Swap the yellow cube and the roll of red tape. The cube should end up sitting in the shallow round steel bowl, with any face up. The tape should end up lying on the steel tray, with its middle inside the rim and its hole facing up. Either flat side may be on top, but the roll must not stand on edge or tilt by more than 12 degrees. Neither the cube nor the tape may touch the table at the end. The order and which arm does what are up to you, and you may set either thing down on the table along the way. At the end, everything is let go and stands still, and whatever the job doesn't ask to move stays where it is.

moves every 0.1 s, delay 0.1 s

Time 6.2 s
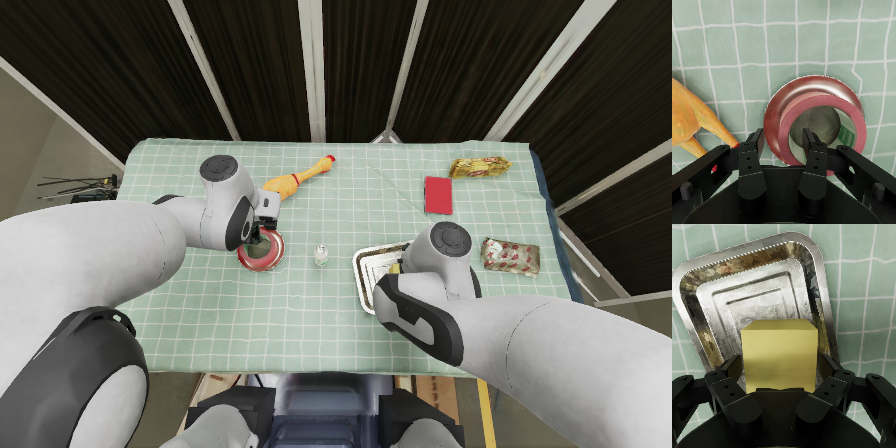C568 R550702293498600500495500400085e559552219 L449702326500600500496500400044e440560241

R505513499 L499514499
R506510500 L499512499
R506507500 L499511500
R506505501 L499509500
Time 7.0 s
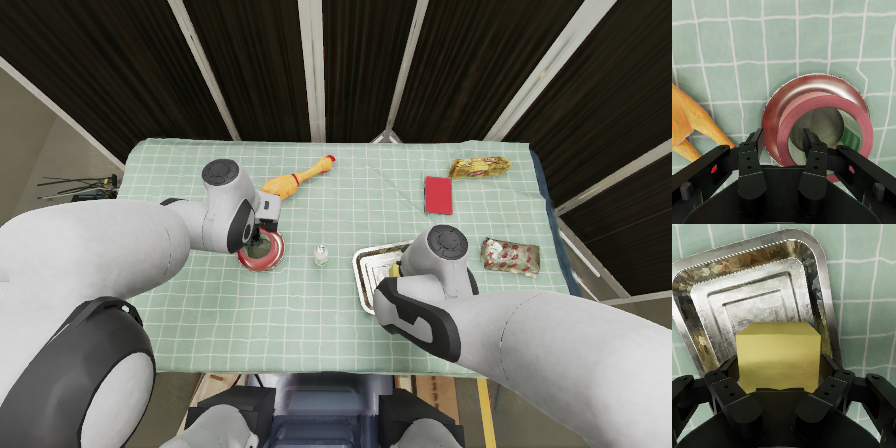C568 R551705293500600500496500400085e559553222 L449706325500600500496500400044e440561244

R502502501
L501498501
L501498501
L501498501
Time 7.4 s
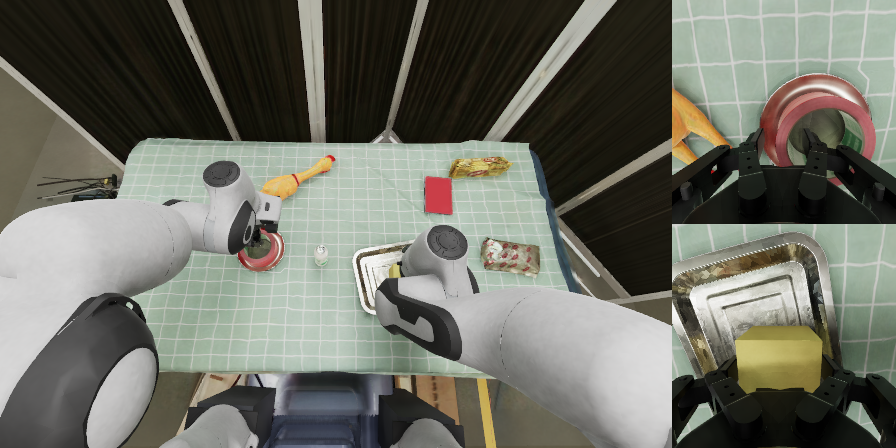C568 R552705293500600500497500400085e560553223 L449706325500600500496500400044e441562244

L500498501
L500498501
L500498501
L500498501
L500498501
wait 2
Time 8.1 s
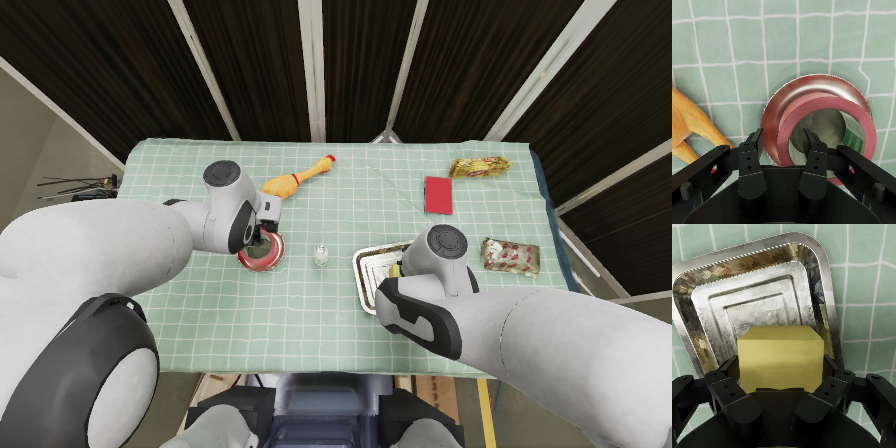C568 R552705293500600500497500400085e560553223 L449706326500600500496500400044e441562244

hold
R500499499500500500460 L500499499499500500460
R500499500500500500460 L500499499499500500460
R500498500500500500460 L500498499499500500460
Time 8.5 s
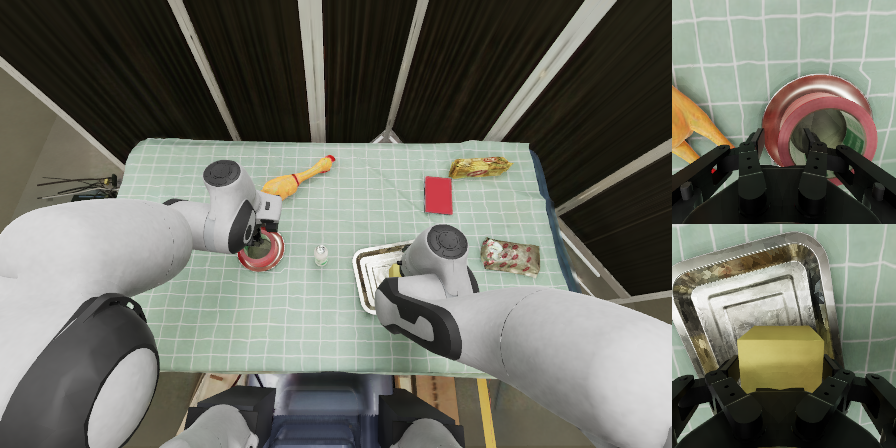C568 R552705293500600500497500400069e560553223 L449706326500600500496500400028e441562244

R500498500500500500460 L500498498499500500472
R500497499500500500460 L500498498499500500487
R500497499500500500460 L500498498499500500487
R500488499500500500460 L500488499499500500487
